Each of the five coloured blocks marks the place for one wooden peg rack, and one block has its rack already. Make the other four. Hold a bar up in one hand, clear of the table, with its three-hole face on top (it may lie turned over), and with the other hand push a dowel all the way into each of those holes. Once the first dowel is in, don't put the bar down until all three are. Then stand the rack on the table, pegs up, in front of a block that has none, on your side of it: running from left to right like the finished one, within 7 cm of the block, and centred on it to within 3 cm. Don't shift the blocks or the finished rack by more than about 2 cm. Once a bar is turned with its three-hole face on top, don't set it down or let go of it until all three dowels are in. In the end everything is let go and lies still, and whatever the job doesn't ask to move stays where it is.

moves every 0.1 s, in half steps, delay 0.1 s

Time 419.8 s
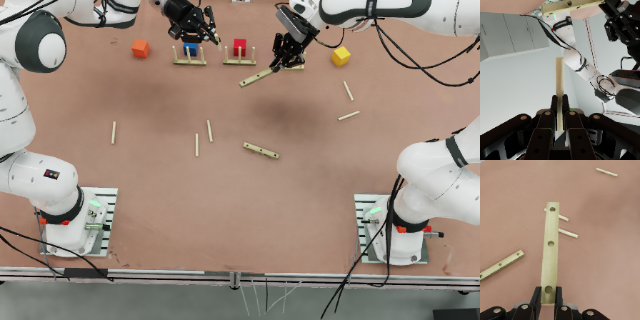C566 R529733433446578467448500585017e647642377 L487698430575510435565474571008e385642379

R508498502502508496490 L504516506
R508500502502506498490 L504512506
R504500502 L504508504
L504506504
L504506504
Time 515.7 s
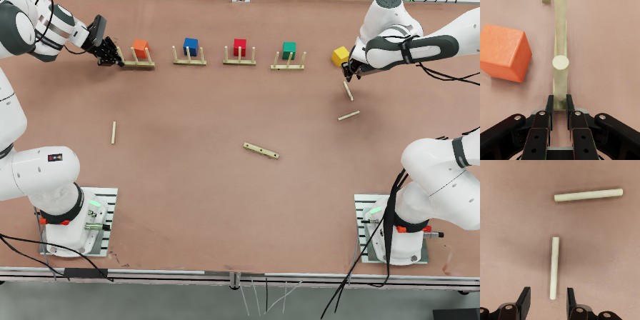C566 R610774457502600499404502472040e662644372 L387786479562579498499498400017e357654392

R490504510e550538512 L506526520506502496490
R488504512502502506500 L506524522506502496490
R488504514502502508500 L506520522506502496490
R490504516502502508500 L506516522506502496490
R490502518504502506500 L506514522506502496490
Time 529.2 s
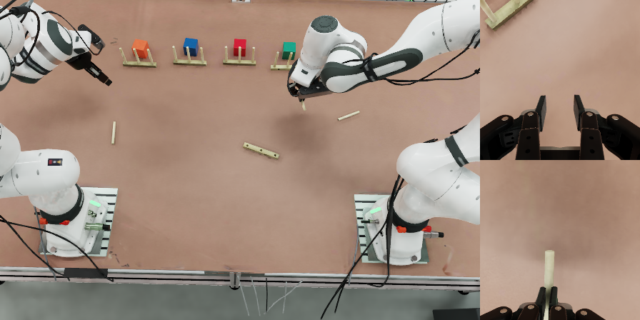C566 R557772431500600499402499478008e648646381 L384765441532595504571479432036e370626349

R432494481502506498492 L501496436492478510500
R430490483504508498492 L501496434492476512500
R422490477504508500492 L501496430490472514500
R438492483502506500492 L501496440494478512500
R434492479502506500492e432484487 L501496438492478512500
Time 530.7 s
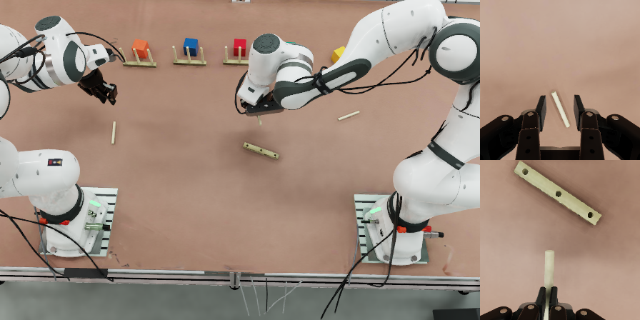C566 R518771415500600502401500483008e619648384 L389767421513599495595486474036e375624334

R428502473496506500492 L485496434490478512500
R424502471494506500492 L483496434488478514500
R422502469494506500492 L483496432488476514500
R412502467494506500492 L483498428486472516500
R426504473494506500492e438524495 L483498438490478512500
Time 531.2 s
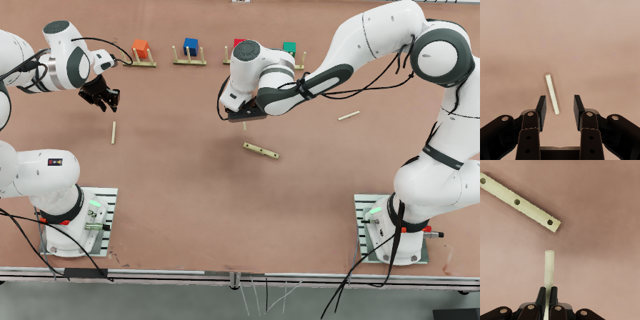C566 R505770409500600502401500484008e609650383 L390767413508599489599490489036e377624330

R422504471494506498492e432526491 L481498438490478514500
R418504471494506498492 L479498436488476514500
R410502467496506498492 L481498430486472516500
R424500471496506500492 L481496440490478514500
R422502469494506500492 L476496454494486510500
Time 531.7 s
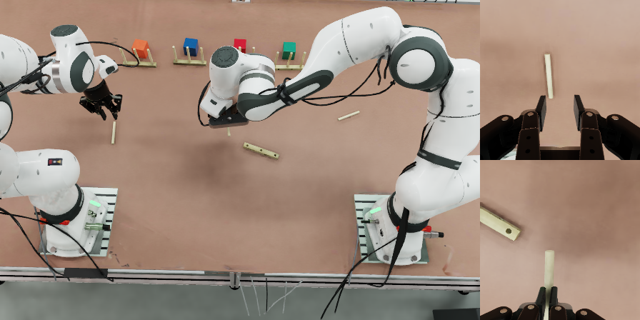C566 R491770404500600502401500486008e599655382 L392768405505598483600496505036e378624327

R420504469494506500492 L474496466498492508500
R410504467494506500492e424540477 L472496472498496506500
R424504473496504500492e434532477 L474496474498498506500
R420510469496504498492 L474496476
R418514467496504498492 L476496476
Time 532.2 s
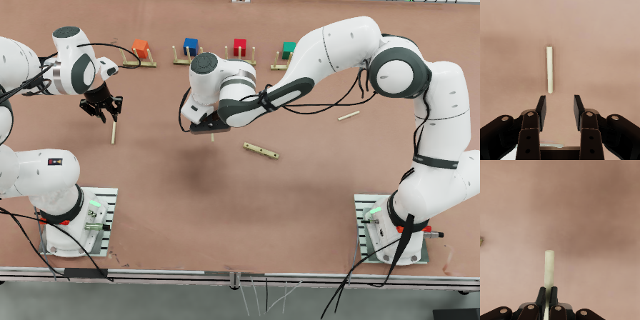C566 R478771398500600502401500487008e589661380 L392768404504598482600498509036e379624325

R426516469494504500492 L476496476
R436538475494504500492 L476496476
R448554481494504500492 L476496476
R464550490496504500492e456540484 L476496476
R476552496e464534486 L478496478
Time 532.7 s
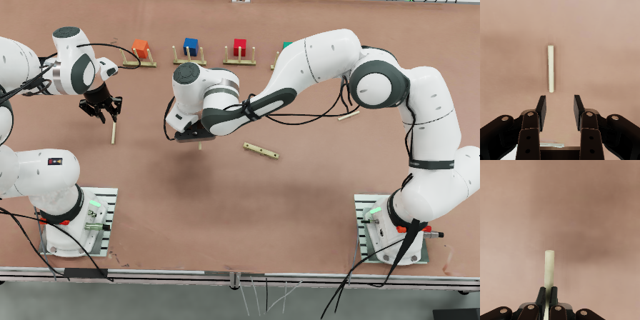C566 R468776393500600501401500488008e580668378 L391768403503598481600499509036e379624325

R480546500 L484494484
R482538498 L492496492
R482532496 L498496496
R482526496
R482522496
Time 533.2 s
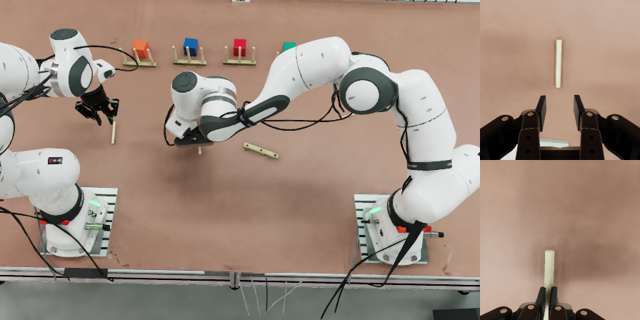C566 R467784393502600501401502489008e576672377 L389767401501598481600501510036e380624321

R482520498
R482518498
R484516498
R484514500
R484514500
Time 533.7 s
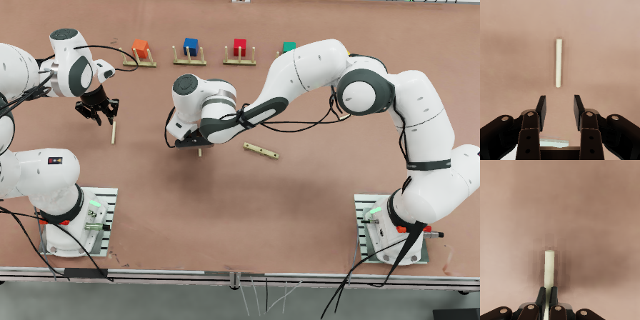C566 R467788393502600500401502489008e576674378 L389767400501598481600501510036e380624321

R482512500
R482510500
R482506500
R482504500
R484502502
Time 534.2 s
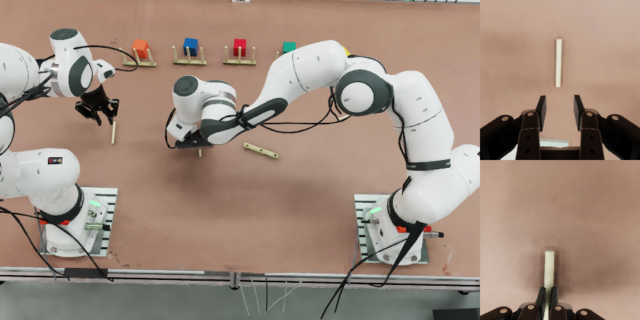C566 R467789393502600499401502489008e575675378 L389767400501598481600501509036e380624321

R484502502
R486502500
R488502498
R490502498
R490502500
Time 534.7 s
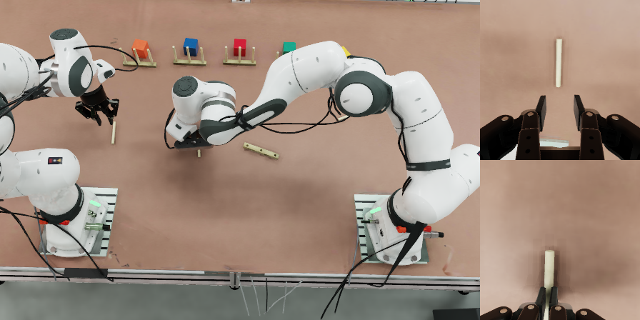C566 R466789393501600500401501489008e575676378 L389767400501598481600501509036e380624321

R490502500
R490502500
R490502500
R490502498
R492502498
R496500496
R498500496
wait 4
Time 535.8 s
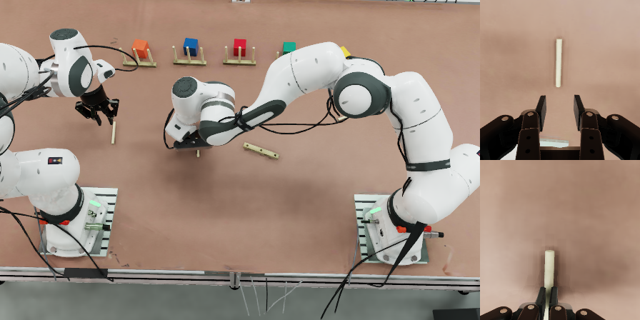C566 R465790393500600501401500489008e574676377 L389767400501598481600501509036e380624321

hold
hold
hold
hold
hold
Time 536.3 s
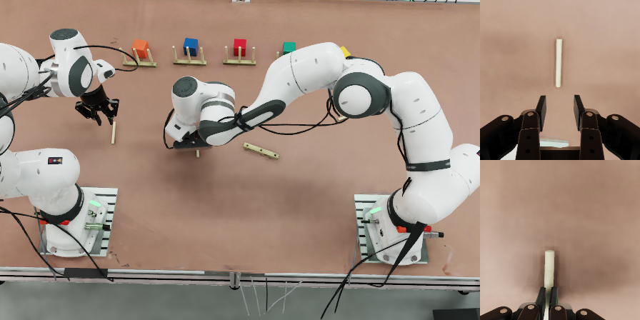C566 R465790393500600500400500490008e574676377 L389767400501598481600501509036e380624321

hold
R500498502500500498520
R500496502500500498520
R500496500500500498520
R502498500500498498510
R504498500
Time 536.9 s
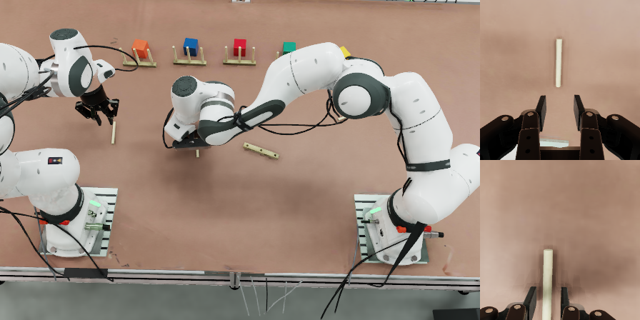C566 R464790393500600500400500491028e574676377 L389767400501598481600501509036e380624321

R506498500
R506468500
R506438500
R518416504500500498500
R532402504500502496500
R564420511500508496500
R594446517498514496500e564410499
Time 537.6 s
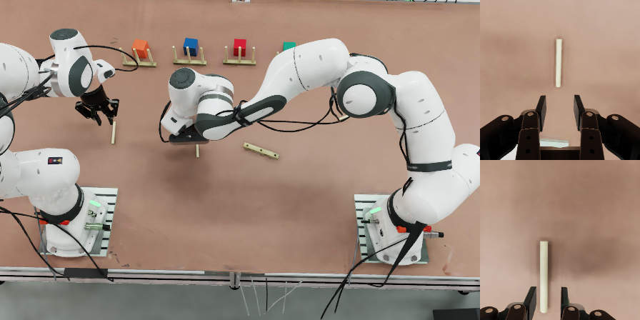C566 R463780394498600500400498493028e576671376 L389767400501598481600501509036e380624321

R612470515498516494500e570410499
R624486519500520494500
R628492519502522496500
R630496517502524496500
R608496511502520498500
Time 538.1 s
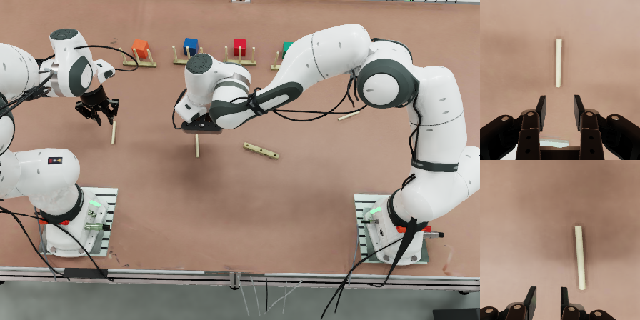C566 R477775399499600498400499504028e585660376 L389767400501598481600501509036e380624321

R608494509502520498500
R610492509502520498500e558428471
R616492511502522498500e558426463
R602490509504518496500
R606488509506518496500
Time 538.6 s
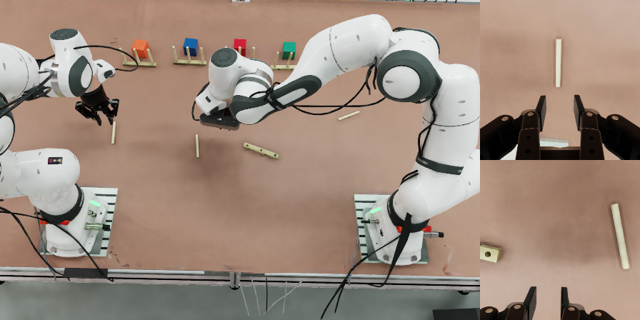C566 R492775404499600497401499517028e594652375 L389767400501598481600501509036e380624321

R608490509504520496500
R616492511504522498500
R602494509504518498500
R606494509504520498505
R608494507502520498505
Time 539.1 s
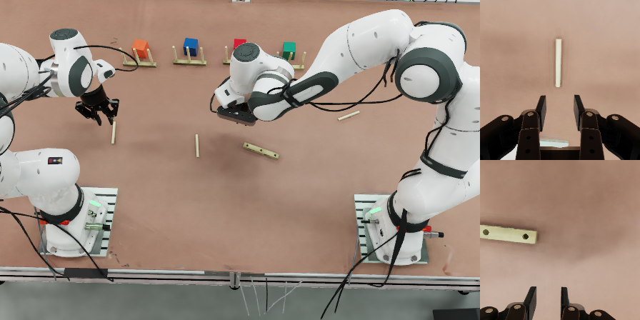C566 R507774408499600498404499529028e601644372 L389767400501598481600501509036e380624321

R614492509502522498505
R598492507502518496500e536456452
R602492507504518496500e535456446
R602492507504518496500
R610492507504518498500
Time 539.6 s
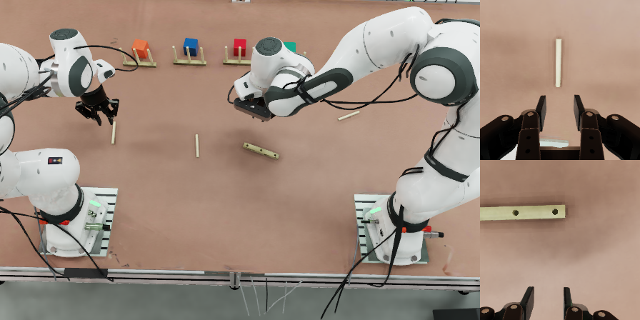C566 R522774413499600498410500543033e607639368 L389767400501598481600501509036e380624321

R596492503504514498500
R602494505504514498500
R606494507502514496500
R614494509502516496500
R598494505502512496500
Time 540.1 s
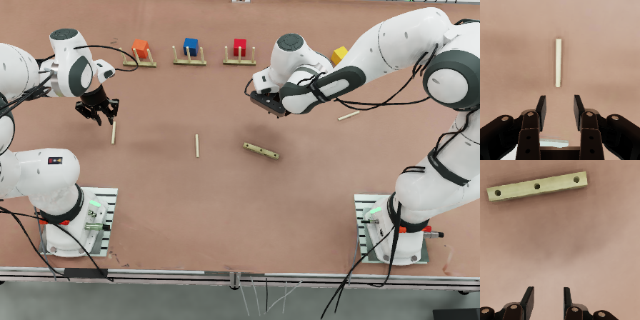C566 R536773417499600499416500554033e612634363 L389767400501598481600501509036e380624321

R598494505502514498500
R600496505502514498500
R610496507502516498500
R596496503502512496500
R598496503502514496500
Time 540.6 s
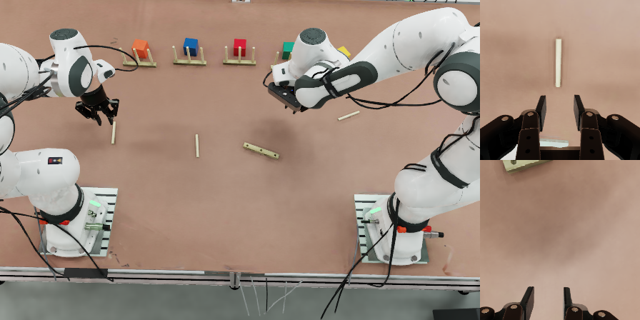C566 R551773421498600498424500565033e617631358 L389767400501598481600501509036e380624321

R600496503502514496500
R608496507502516496500
R594496503502512496500
R596496503502514496505
R598496501502514498505
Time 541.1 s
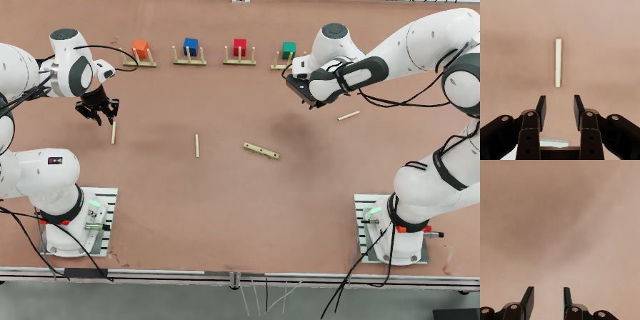C566 R566772426499600499432500574033e620629355 L389767400501598481600501509036e380624321

R606496503502516498500
R592496499502512496500
R594496499502514496500
R594496499502514496500
R602496503502516496500
